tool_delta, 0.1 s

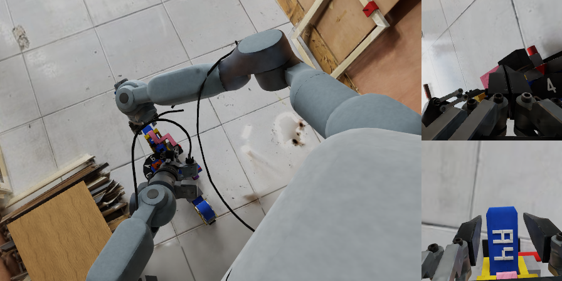R -215 1089 408, -7 99 9, 81 0 59, 46. L -107 1024 319, 8 71 70, 1 70 -71, 2. Camera 1181, 0 95 32, 100 0 0

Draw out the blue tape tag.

R499500502499499500454 L502503501500501500501
